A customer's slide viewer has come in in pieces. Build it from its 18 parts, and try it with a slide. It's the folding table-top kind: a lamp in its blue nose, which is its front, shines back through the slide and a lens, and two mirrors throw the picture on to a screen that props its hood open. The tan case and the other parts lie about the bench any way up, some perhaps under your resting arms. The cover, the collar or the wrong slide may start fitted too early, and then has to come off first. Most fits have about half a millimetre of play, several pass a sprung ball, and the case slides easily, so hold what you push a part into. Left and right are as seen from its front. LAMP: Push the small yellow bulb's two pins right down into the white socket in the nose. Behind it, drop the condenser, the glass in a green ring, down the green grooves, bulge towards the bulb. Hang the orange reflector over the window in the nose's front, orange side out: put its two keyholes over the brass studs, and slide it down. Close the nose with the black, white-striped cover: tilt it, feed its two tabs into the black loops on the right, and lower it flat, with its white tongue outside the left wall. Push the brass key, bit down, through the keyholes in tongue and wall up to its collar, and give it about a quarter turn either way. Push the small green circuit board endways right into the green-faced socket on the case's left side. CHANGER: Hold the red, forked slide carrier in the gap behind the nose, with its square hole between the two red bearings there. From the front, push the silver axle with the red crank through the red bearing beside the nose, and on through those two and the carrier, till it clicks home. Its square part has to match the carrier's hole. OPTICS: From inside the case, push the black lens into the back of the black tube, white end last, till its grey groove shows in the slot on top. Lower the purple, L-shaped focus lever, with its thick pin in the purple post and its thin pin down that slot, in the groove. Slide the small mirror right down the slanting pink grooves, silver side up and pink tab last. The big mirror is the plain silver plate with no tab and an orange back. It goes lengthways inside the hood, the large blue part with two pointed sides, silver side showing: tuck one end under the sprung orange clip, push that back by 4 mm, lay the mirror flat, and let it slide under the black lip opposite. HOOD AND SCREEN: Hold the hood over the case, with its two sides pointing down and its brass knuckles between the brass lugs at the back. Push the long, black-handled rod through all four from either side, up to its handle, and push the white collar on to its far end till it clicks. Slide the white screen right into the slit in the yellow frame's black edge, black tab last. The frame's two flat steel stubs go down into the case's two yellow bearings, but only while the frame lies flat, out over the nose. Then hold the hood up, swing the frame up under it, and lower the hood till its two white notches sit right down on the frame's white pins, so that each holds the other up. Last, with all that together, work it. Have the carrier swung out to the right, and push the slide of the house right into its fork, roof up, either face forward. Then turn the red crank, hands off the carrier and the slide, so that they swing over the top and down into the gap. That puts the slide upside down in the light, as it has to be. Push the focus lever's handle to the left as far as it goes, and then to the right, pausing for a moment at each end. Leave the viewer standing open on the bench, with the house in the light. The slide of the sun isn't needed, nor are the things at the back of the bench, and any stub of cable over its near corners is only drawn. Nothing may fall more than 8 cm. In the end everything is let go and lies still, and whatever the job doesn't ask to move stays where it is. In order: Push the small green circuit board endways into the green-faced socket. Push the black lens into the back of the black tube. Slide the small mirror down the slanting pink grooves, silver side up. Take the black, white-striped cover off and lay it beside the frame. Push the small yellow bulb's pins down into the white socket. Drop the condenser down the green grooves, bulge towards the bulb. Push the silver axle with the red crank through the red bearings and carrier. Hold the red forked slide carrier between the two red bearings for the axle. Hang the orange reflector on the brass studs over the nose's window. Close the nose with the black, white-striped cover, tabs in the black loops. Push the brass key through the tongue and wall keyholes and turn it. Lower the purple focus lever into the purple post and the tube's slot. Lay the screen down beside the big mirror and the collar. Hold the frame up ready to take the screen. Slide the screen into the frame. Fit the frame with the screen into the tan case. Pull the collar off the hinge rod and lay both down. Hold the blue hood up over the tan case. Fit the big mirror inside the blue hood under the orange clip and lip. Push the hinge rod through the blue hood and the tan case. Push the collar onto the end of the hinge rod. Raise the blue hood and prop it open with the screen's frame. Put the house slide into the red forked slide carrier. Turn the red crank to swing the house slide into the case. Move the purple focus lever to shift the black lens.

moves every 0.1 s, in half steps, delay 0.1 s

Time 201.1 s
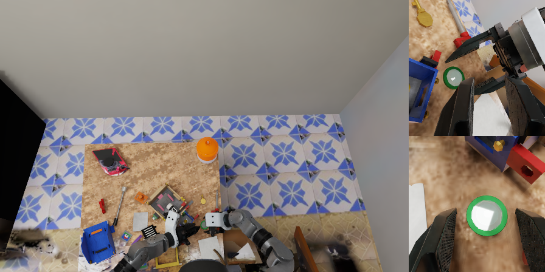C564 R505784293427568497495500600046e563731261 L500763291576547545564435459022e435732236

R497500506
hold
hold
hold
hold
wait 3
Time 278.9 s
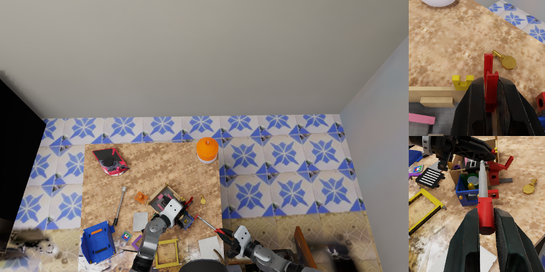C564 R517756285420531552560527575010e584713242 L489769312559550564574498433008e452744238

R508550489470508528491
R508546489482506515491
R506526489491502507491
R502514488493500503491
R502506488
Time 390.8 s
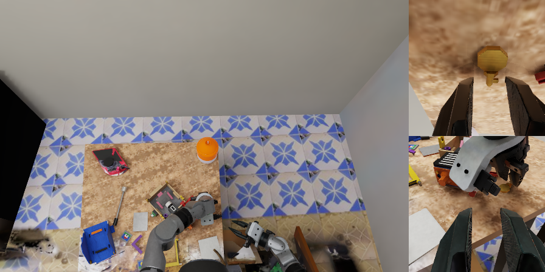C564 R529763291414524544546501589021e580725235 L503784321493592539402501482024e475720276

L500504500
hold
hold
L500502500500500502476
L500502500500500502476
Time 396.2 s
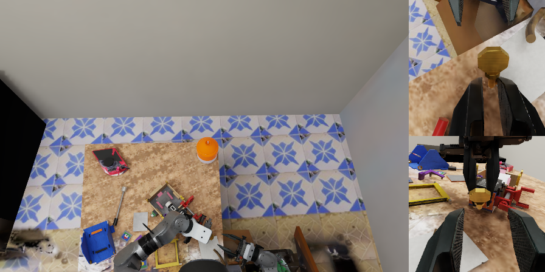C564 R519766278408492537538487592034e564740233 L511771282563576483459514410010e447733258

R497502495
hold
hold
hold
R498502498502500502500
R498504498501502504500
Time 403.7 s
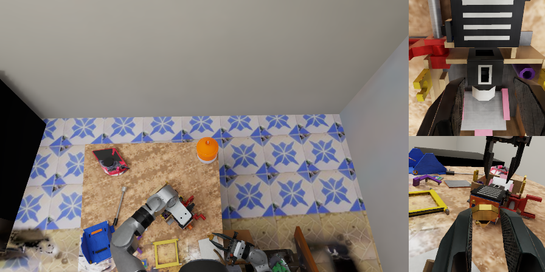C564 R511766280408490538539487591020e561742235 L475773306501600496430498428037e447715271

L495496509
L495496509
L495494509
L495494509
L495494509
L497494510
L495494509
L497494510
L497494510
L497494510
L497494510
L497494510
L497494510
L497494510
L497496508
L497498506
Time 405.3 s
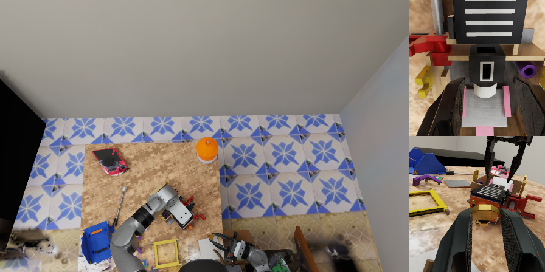C564 R511766280408490538539487591021e561742235 L475772307500600497430498428037e447715271

L497498504
hold
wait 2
L497504504
L497508504
L497512504
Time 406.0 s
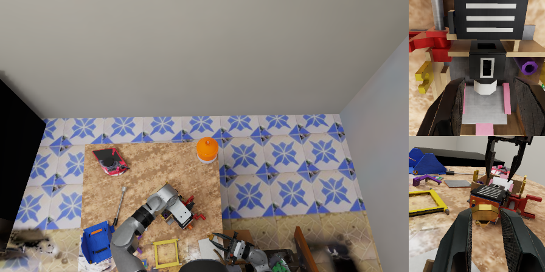C564 R511766280408490538539487591021e561742235 L474772307500600497431498428037e447715272

L500512502500500500500
L498514500
L498516498
L498518498
L499518496500500502500e502494502
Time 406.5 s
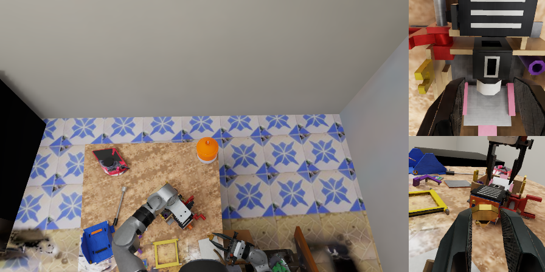C564 R511766280408490538539487591021e561742235 L474774308500600498431499427037e448715272

L499518496e501494504
L497518493
L501516494
L501514496
L501514494
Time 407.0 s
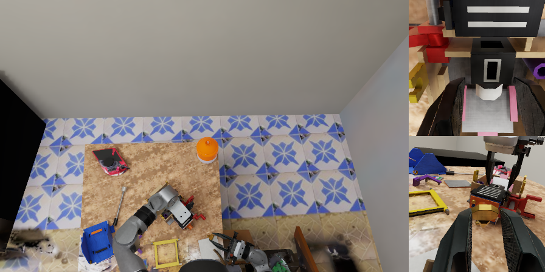C564 R511766280408490538539487591021e561742235 L474777309498600500431498428037e449715272

L501516494
L501520494
L499518494
L497512493
L499508494
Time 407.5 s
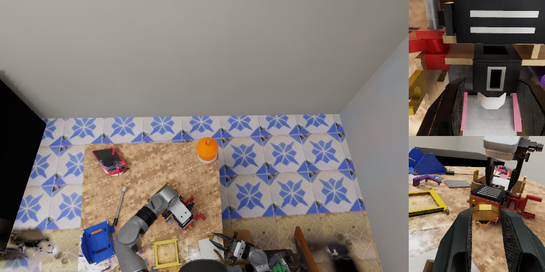C564 R511766280408490538539487591021e561742235 L474779309499600499431499427037e450716273

L499506494496498499462
L499506494496498499462
L501506494498500498469
L501506494498500500469
L499506494498500500469
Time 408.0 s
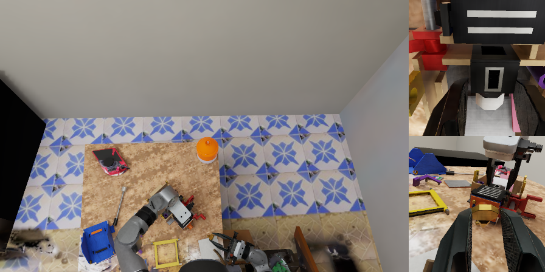C564 R511766280408490538539487591021e561742235 L474779309498600499431498427032e450716273

L499506496
L499506494
L499506496
L501506494
L499506494
L501506494
L499506496
L499506496
L499506494
L500488498500498500490
L500472500500494500490
L499464504502474498490
L504458513507456495490
L507460519509438493490
L505466519507430493490
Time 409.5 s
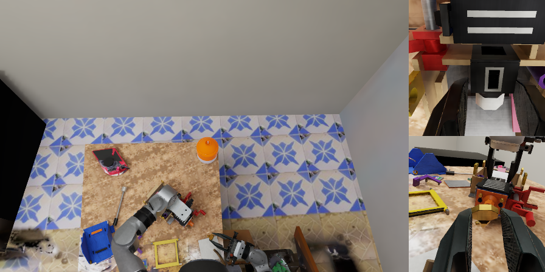C564 R511766280408490538539487591021e561742235 L473775309498600501444499417032e448715272

R493494507517500492490 L502470516503422494490
R486486516534500487490 L504472517501422496490
R476480525556498476490 L506474515499424496490
R474480528565500471490 L503472519498426498490
R471486530572500466490 L497474518498438498490e524478518
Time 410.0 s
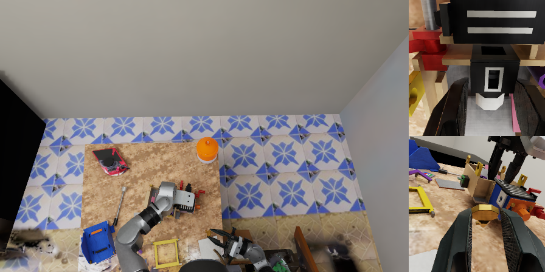C564 R508763284408489537538464585021e559743238 L474770312499600500495500400032e451715274

R471490530572500466490 L496478514496452497490e520474517
R473496532574500464490 L495488505496474499490
R475500533574500464490 L496496501498488500490
R473504532574500464490 L498496502
R473508532574500466490 L501494504
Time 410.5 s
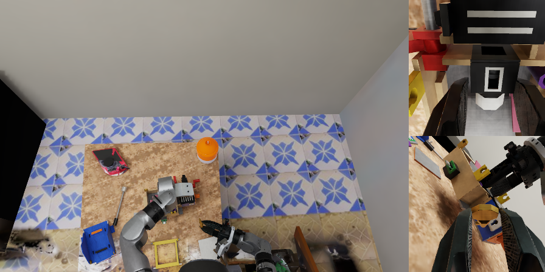C564 R502761291406493532523418552021e554743245 L473767313500600497521497402032e454712276

R473512534571500468490 L499494504
R471514532569500470490 L499494504
R476512527556500476490 L499494504e501484504
R481508521545500482490 L499494504e501482504
R490500515526500490490 L499494504
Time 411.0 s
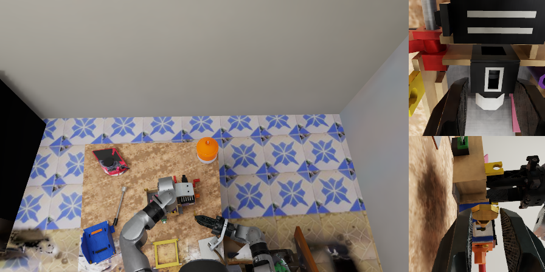C564 R497764297405499530503400508021e553742249 L473767313500600498521498402032e454712276

R495496509513500496490e507494509 L500498502
R497492506506500501490e509494507 L497494506
R497492506 L499492506
R495490505 L499492506
R499490508 L497492506
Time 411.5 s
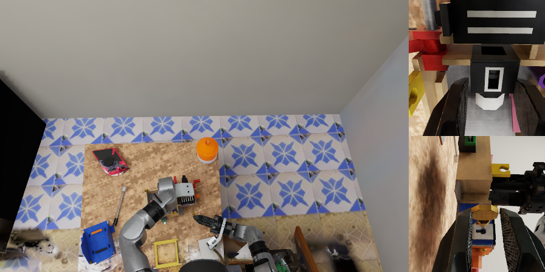C564 R496765298404501529499400501020e554742251 L473768313500600497521497402032e454711276

R499490508 L499492506
R499490506 L499492506
R499490506 L499492506
R501490508 L499492506
R501492506 L499492506
R501492506 L497494504
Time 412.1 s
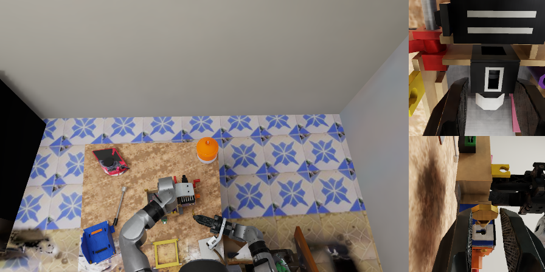C564 R496765298404501530499400501021e554742251 L473767313500600497521497402032e454710276

R499492506 L498498502
R499492506
R499492506
R499492506
R499494504
R500498502
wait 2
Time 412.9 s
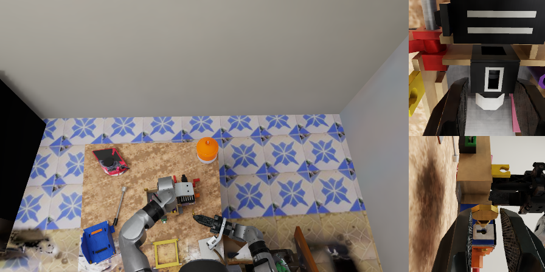C564 R496765298405500530500400500021e554742251 L473767313500600498521498402032e454710276

hold
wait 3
R497496508500500498490
R494494513
R493494517
R498494514
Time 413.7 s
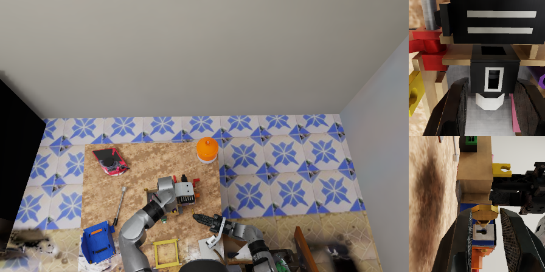C564 R495765299404501530499400499021e554741252 L473767313500600498521498402032e454710276

R498496514
R498496516
R497496518e503488523
R499498510e506490515
R501500504
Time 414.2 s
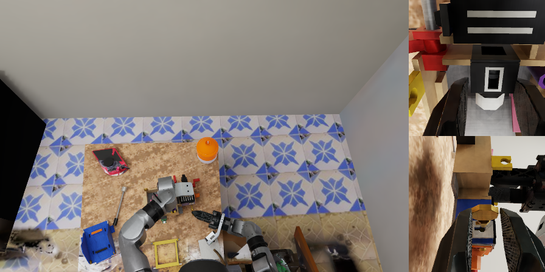C564 R494764302404501529499400499021e553740255 L473767313500600498521498402032e454710276

R500496502
R501496504
R501496504
R501496504
R501496504
R501496504
R501496504
R501496504
R501496504
R501496504
R501498504
R501498504
R501498508
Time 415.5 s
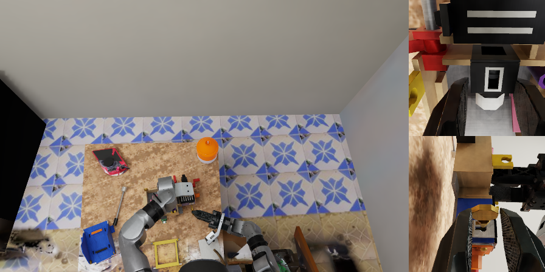C564 R494765302405501530499400500021e553740256 L473767313500600498521498402032e454710276

R498496512500502502490
R498498516
R496498516
R498500516
R498500516
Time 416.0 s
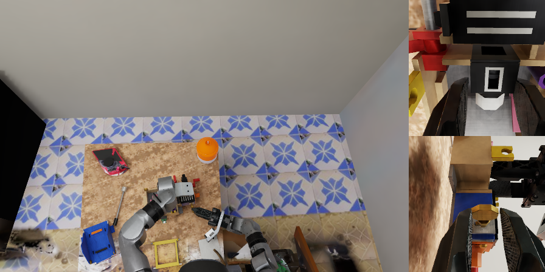C564 R494764305405500531500400500021e552739258 L473767313500600498521498402032e454710276

R498498516
R498500516
R499500510
R499500504
hold
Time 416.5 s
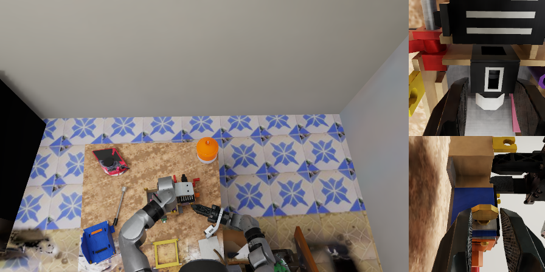C564 R493764307405500530500400501021e550737261 L473767314500600499521499402032e454710276

hold
R500498502
R499498504
R499498504
R499498504
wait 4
R500500502505500481490
R500500502507502463490
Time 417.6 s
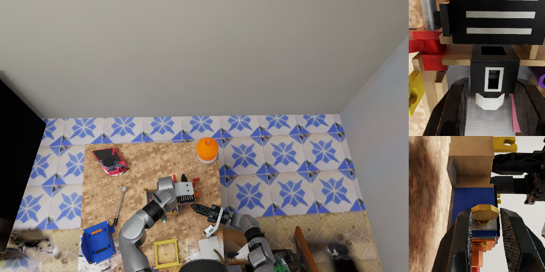C564 R493764308405502530499400501021e550737261 L473767314500600499522499402032e454710276

R500498502511502449490
R500498502512502443490
R500498502515502442490
R500498500515504442490
R500500500515504442490 L504500501
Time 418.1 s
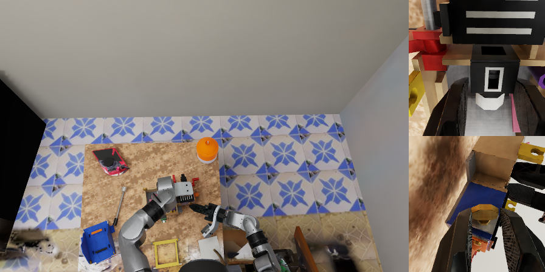C564 R493765308412535532461408492021e554739257 L472767314499600499522499402032e454710276

R502500500513504441490 L504500501
R502500500513504441490
R502500498513502441490 L504500501
R502500498513502441490 L504498499
R502502498513502441490 L504498499
